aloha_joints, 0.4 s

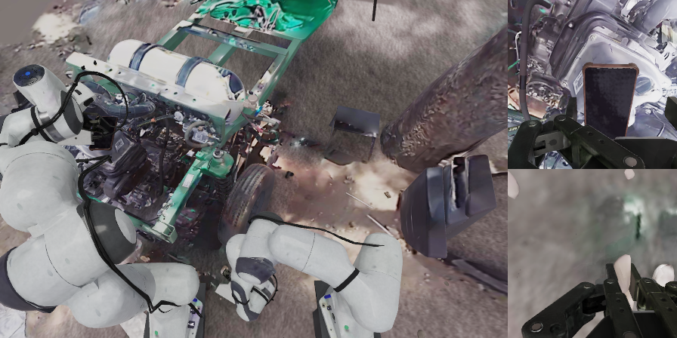R joints 68 84 5 -111 16 211 82, 164 119 26, 14 20 -97, 47 85 24, 16. L joints 0 -17 27 -125 5 126 21, 479 560 740, 27 7 -96, -6 100 5, 88. Camera -187 36 1528, 55 -2 -84, -3 -100 1
[-0.007, -0.294, 0.478, -2.186, 0.096, 2.201, 0.361, 1.00, 1.188, 1.468, 0.085, -1.938, 0.273, 3.675, 1.427, 0.18]

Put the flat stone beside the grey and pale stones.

[-0.007, -0.294, 0.478, -2.186, 0.096, 2.201, 0.361, 1.00, 1.179, 1.485, 0.085, -1.906, 0.257, 3.689, 1.430, 0.00]
